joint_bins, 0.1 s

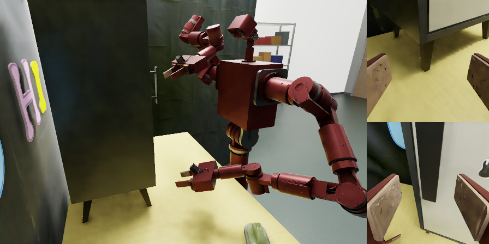R joints 40 111 4 -77 59 80 88, 431 100 557, 88 30 -35, 32 -95 -1, 45. L joints 59 43 -8 -111 42 32 -92, 429 222 158, 77 -54 -33, -57 -82 0, 62. Camera 680 926 677, -32 -88 -34, -94 34 0

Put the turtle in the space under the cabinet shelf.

done
